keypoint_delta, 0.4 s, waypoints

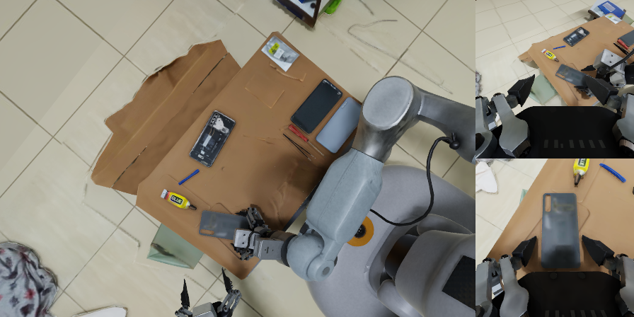R -10 957 -146, -57 82 8, 15 1 99, 85. L -83 804 -233, -23 68 69, 95 0 32, 92. Camera 966, 0 100 6, 100 0 0

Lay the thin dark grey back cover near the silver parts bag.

R501501501498499498501499506 L500501500501498500501499500
